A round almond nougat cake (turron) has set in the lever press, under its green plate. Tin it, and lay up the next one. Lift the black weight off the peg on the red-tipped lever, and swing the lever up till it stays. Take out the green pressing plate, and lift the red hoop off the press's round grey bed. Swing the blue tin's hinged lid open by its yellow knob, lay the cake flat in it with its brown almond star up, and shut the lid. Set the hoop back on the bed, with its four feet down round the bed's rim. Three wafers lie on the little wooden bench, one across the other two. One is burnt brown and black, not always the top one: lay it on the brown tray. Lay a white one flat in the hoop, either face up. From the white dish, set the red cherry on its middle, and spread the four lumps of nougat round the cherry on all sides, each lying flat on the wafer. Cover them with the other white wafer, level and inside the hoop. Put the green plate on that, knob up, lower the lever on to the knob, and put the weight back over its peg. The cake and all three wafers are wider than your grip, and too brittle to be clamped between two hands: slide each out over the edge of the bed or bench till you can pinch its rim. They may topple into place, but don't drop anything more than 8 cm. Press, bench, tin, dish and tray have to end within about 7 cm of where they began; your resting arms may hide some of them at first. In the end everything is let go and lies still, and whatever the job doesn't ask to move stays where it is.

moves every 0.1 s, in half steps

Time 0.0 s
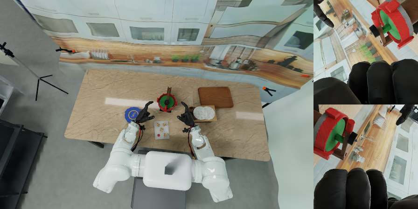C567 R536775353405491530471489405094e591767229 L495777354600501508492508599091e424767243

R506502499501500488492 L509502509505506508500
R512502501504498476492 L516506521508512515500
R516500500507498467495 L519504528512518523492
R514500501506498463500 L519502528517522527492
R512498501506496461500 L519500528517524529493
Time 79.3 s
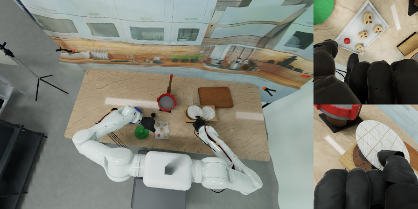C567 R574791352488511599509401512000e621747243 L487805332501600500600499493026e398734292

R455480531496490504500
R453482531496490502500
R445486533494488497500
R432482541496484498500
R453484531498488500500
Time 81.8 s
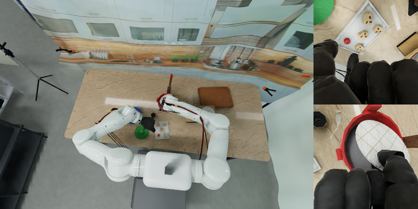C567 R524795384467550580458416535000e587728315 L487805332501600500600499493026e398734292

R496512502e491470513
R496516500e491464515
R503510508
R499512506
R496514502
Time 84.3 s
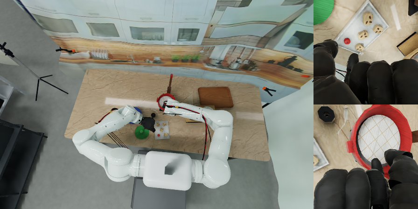C567 R526796377466550580459416535015e591719316 L487805332501600500600499493026e398734292

R537448472510506503510
R552454475515514511522
R562468478522520516519
R570480479524522520525e574486455
R572490477522522520519e569490449
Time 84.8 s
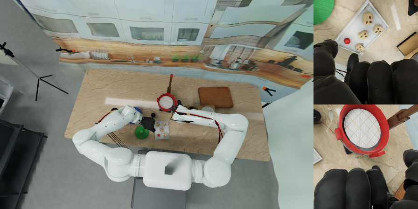C567 R540787372475530592475406524052e607713308 L487805332501600500600499493026e398734292

R579492482522522518525
R577498483522522518519
R576508481522524518523
R571514481518522518516
R547514483509514511507
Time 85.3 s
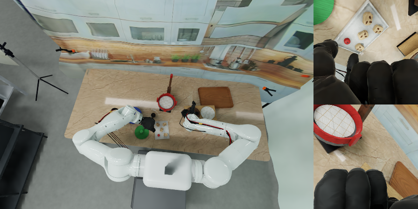C567 R557786370490508599494400508088e620716294 L487805332501600500600499493026e398734292

R537518488509512507500
R529520493511510509500
R531528489507510507500e515532466
R525520492505508506500e511528473
R514520495502506504500
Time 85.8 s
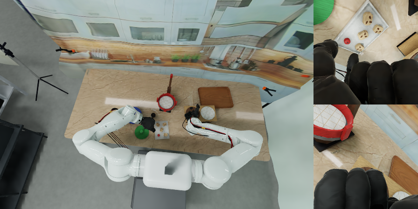C567 R564790368497500600500400500089e623721288 L487805332501600500600499493026e398734292

R508518499
R502518500
R500512498
R500514498
R500514500e499518492
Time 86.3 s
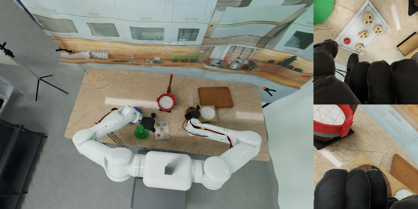C567 R564793368498500600500400500089e623723288 L487805332501600500600499493026e398734292

R500518500e499522490
R500514498
R502510496
R502510496
R502508496
R502508496
R502510496
R502510496
R502508496
R501508494
R502510480
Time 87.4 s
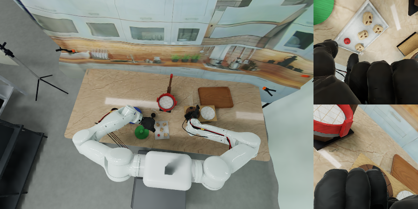C567 R564794369498499600501400499089e623725287 L487805332501600500600499493026e398734292

R503510466
R504510455
R504510453
R504510453e511510471
R504510453e511514467
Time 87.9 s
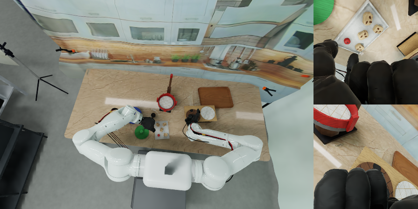C567 R564794360497498600500400498089e625726282 L487805332501600500600499493026e398734292

R504510455
R504510455
R504494453
R503480449
R511488443498502500477e518498454
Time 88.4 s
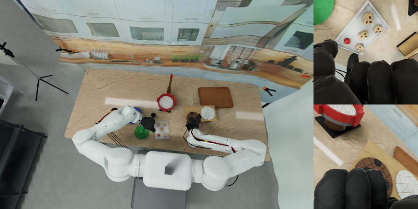C567 R565792350498500600500400500089e628725277 L487805332501600500600499493026e398734292

R518506434500502500477e517506444
R521522432496504500493
R522538442496504500482
R523550450498504500480
R527558451496504498493
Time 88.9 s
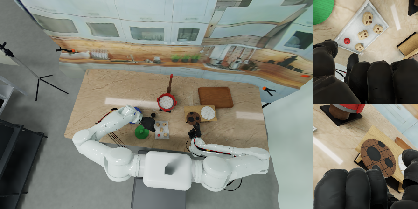C567 R570799336500499600501400499046e630726267 L487805332501600500600499493026e398734292

R517536468e501512470
R515534485498502500489e499518474
R517540492500502500489
R517542490
R511532493498502500500
